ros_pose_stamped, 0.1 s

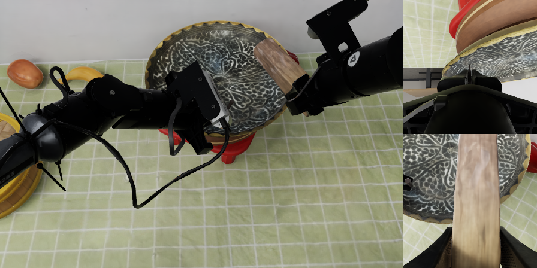R 325 -165 268, 44 27 -86, 54 -84 2, 37. L 337 -39 200, 33 -73 -60, 93 34 10, 5. Camera -11 -2 709, 52 -1 -86, -3 -100 -1
right_pose: {position: {x: 0.3255, y: -0.1647, z: 0.2679}, orientation: {x: -0.923, y: -0.274, z: -0.260, w: 0.069}}
right_gripper: {position: 0.0372}
left_pose: {position: {x: 0.3366, y: -0.0394, z: 0.2003}, orientation: {x: 0.531, y: 0.721, z: -0.217, w: 0.389}}
left_gripper: {position: 0.0049}

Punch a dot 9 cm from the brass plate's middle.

right_pose: {position: {x: 0.3279, y: -0.1649, z: 0.2731}, orientation: {x: -0.922, y: -0.273, z: -0.268, w: 0.067}}
right_gripper: {position: 0.0000}
left_pose: {position: {x: 0.3475, y: -0.0442, z: 0.2023}, orientation: {x: 0.483, y: 0.741, z: -0.262, w: 0.385}}
left_gripper: {position: 0.0000}
